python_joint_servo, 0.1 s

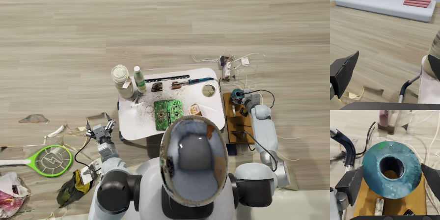R joints -50 58 21 61 21 -22 -19, 570 -418 129, 69 11 -72, 16 -99 0, 77. L joints 113 -70 -39 -135 -27 2 -32, 339 394 438, 88 40 -26, 42 -91 0, 92. Camera -11 53 1513, 33 0 -94, -2 -100 -1
right.servo_j([-0.879, 1.006, 0.371, 1.072, 0.366, -0.390, -0.332])
right.gripper.move(0.077)
left.servo_j([1.966, -1.227, -0.678, -2.358, -0.472, 0.031, -0.561])
left.gripper.move(0.092)

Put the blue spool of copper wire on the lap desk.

right.servo_j([-0.879, 1.004, 0.377, 1.077, 0.369, -0.389, -0.330])
right.gripper.move(0.037)
